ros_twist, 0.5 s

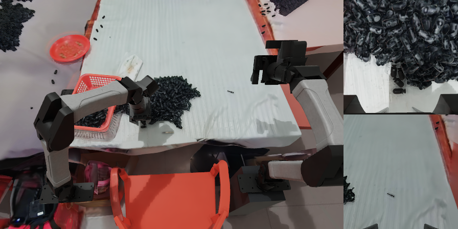R 339 -390 225, 76 -1 -65, -2 -100 -1, 74. L 261 95 58, 24 -1 -97, 1 -100 2, 36. Camera -183 -11 845, 52 -3 -85, -5 -100 0

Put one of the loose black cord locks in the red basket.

right_twist: {linear: {x: 0.000, y: 0.000, z: 0.000}, angular: {x: 0.00, y: 0.00, z: 0.00}}
right_gripper: {position: 0.074}
left_twist: {linear: {x: -0.001, y: 0.001, z: -0.001}, angular: {x: 0.00, y: 0.00, z: 0.00}}
left_gripper: {position: 0.037}
